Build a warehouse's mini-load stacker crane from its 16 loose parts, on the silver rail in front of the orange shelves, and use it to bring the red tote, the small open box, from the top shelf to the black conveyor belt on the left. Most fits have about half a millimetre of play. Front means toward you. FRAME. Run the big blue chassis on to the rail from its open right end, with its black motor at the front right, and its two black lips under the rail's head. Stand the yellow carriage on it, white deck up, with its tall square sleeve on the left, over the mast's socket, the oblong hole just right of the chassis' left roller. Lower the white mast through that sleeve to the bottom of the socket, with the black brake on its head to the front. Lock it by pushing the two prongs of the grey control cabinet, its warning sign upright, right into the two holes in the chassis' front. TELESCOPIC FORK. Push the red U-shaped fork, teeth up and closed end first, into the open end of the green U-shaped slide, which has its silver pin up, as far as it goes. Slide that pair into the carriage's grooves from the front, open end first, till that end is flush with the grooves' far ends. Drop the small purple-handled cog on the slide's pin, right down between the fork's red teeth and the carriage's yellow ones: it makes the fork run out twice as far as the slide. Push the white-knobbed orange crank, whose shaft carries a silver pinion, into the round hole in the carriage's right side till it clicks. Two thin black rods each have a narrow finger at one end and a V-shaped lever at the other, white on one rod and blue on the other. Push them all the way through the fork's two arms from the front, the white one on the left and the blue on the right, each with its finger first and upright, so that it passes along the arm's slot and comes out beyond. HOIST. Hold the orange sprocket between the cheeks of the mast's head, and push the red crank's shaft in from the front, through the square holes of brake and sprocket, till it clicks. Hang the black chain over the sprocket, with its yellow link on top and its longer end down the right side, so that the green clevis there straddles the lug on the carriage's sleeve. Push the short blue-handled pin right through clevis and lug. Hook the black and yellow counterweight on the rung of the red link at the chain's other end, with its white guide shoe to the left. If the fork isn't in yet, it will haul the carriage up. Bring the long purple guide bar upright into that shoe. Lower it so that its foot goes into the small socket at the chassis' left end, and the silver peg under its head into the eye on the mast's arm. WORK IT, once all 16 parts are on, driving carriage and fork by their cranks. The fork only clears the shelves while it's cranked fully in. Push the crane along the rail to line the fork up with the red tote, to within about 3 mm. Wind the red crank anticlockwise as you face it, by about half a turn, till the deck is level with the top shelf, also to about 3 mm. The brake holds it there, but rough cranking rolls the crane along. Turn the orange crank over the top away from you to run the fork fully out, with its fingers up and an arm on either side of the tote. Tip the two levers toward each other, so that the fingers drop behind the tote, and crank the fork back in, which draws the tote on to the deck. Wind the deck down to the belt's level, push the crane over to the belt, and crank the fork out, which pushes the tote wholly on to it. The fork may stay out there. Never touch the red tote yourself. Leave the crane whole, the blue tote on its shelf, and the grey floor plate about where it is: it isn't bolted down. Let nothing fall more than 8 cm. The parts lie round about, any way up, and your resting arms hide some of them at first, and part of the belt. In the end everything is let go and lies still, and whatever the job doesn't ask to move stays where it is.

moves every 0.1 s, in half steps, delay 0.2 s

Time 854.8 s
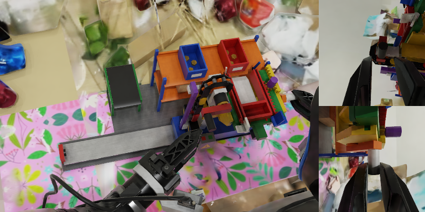C563 R579646333431511572498401513012e621597295 L531630305571487569513599505025e472603258

R494496521
R496500524
R496502524
R496506524
R494510523
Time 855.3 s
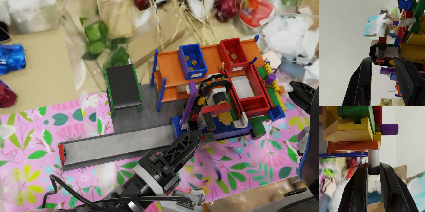C563 R578645338431510572499401513012e620597297 L530630305571487569513599505025e472603258

R494514521
R495516519
R494520517
R495522515
R496524511
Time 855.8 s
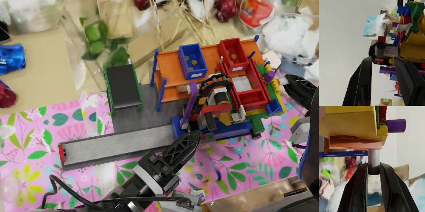C563 R577647342431510572499401512013e619599298 L530630305571487569513599505026e472603258

R497526509
R496526505
R497528501
R499528496
R500528494
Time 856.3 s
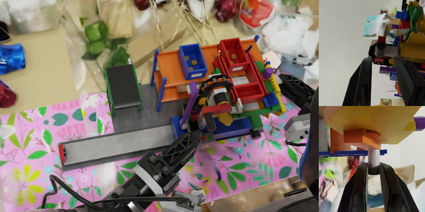C563 R576651344431510572499401512013e616604299 L530630305571487569513599505026e472603258

R502524490
R502524488
R503522486
R504522482
R503516486
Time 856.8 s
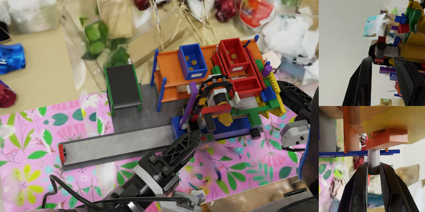C563 R577656343432510573499401513013e615608299 L530630305571487569513599505026e472603258

R503512486
R504510484
R504510482
R504508484e507508486
R502508484e507506486
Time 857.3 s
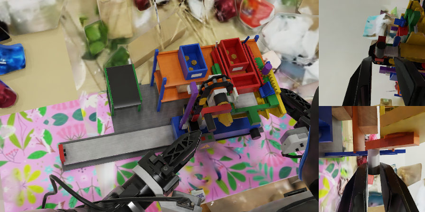C563 R577658340432510573499401514012e615609297 L530630305571487569513599505026e472603258

R500504487
R501500492
R502500490
R502500488
R503500486
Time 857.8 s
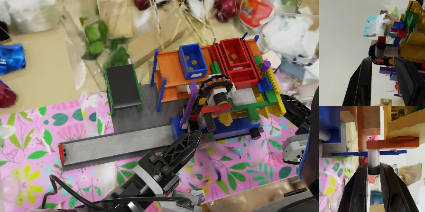C563 R578659337432511573499401514012e616610296 L530630305571487569513599505026e472603258

R503500486
R502500490
R503498491
R505498487
R504496484
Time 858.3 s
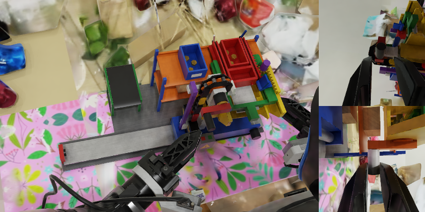C563 R578659336432511573499401514012e616610295 L530630305571487569513599505026e472603258

R504496489
R503496491
R503496491
R503496491
R502498494
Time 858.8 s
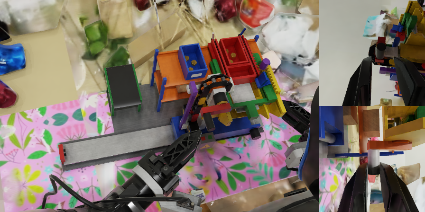C563 R579658334432511572499401514012e617609294 L530630305571487569513599505026e472603258

R501498496
R503500497
R501500496
R503500497
R503500497
R501500496
R503500497
R503500497
R503500497
R503500497
R501500496
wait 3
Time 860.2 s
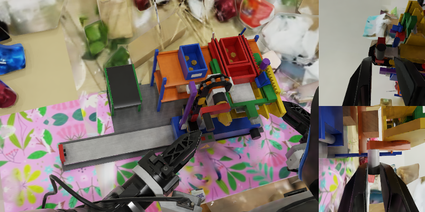C563 R579658333432511572499401514012e618609294 L530630305571487569513599505026e472603258

R503500499500500500515
R503500499500500500515
R501502498498500499509
hold
hold
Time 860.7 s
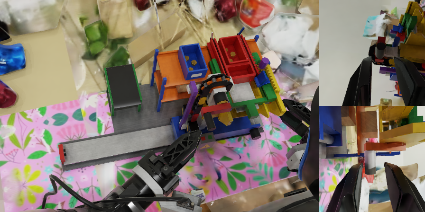C563 R579658333432510572500401513026e618609294 L530630305571487569513599505026e472603258

R501504498
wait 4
R509502493
R517500483
R514498486
R512496485
R517496483
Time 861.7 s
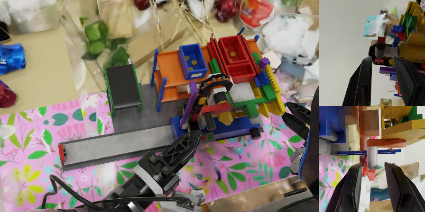C563 R581658331432511572499401514026e619608293 L530630305571487569513599505026e472603258

R522496476
R514496484
R517478500489494494500
R526460516479490488500e526426499
R522454516468484484500e524408498
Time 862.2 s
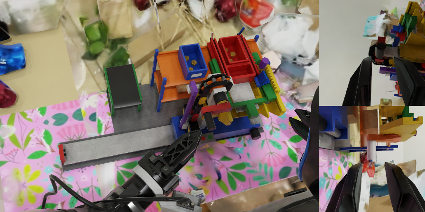C563 R585656328432513572498401515026e621604292 L530630305571487569513599505026e472603258

R502456513464482487500
R491460512465478485540
R490464509466476483540
R487468506469474480538
R487470506470474478519
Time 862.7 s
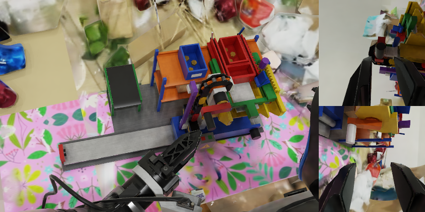C563 R589646333427539556479409536060e624588292 L530630305571487569513599505026e472603258

R488472509475472476507
R485470512477472477500
R484470514481472476500
R482468515485472477500
R476470515487472476500
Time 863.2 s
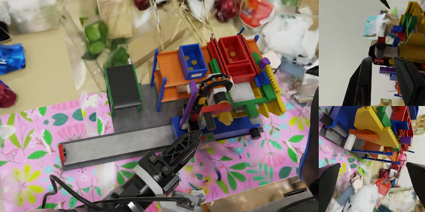C563 R586641333428563528452425545078e622581293 L530630305571487569513599505026e472603258

R470472512489472477500
R468472512494472476500
R468474512496472477500
R474478512498482487500
R474480512500484487500
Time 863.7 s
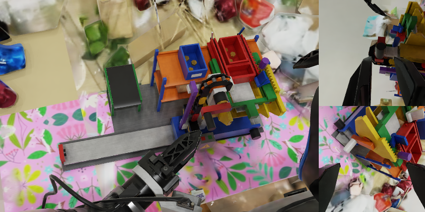C563 R581637334440580505427443537078e619580298 L530630305571487569513599505026e472603258

R470480512502480484500
R468480512503482486500
R469484510503484486500
R467484509504482482500
R463482508503482486500
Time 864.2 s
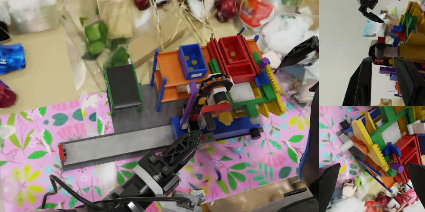C563 R577635335453588496414455526078e615580303 L530630305571487569513599505026e472603258

R466484507505484485500
R464486506506482483500
R461484507505482485500e477506522
R464486506507484488500e478506520
R461482509508486490500
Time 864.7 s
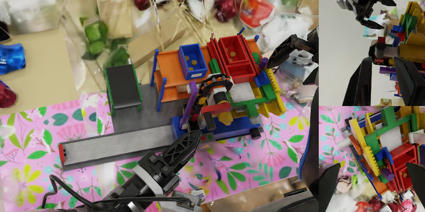C563 R572635335470595491405471511078e611580307 L530630305571487569513599505026e472603258

R462480510510486491500
R465482509510488491500
R475484506506492496500
R475488504505494498500
R475488504505494498500
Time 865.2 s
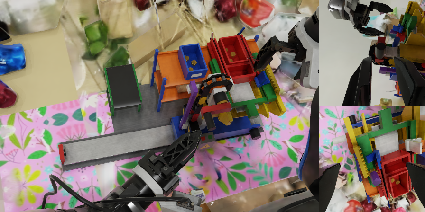C563 R567634336480598493402480500078e606580310 L530630305571487569513599505026e472603258

R470488506508492496500
R473488505508492496500
R475488506508492496500
R476486506506494496500
R475488506505494498500
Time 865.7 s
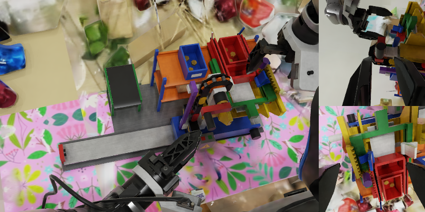C563 R564634336487599494401486495078e603580312 L530630305571487569513599505026e472603258

R477488504505496498500
R479488505506496500500
R477488504506494500500
R477488504507494498500
R475488506507494498500
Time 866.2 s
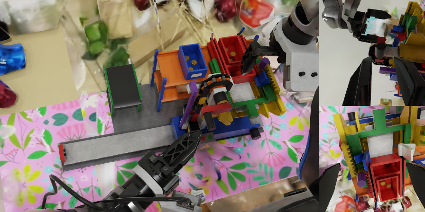C563 R562634335491599495401490491078e601580313 L530630305571487569513599505026e472603258

R476488506507494498500
R476490506507494498500
R477488504507494498500
R479488505504496499500
R483486505
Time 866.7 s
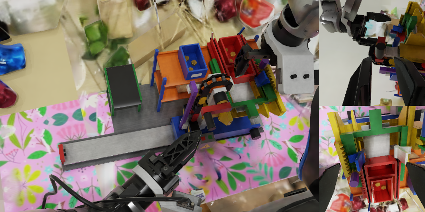C563 R559634335496600497401495487078e599580314 L530630305571487569513599505026e472603258

R485486505
R487486508504500506500
R487486508504500506500
R487486508504500506500
R487486506504500506500
R485486505504500506500
R485486505502500505500
R485486505502500505500
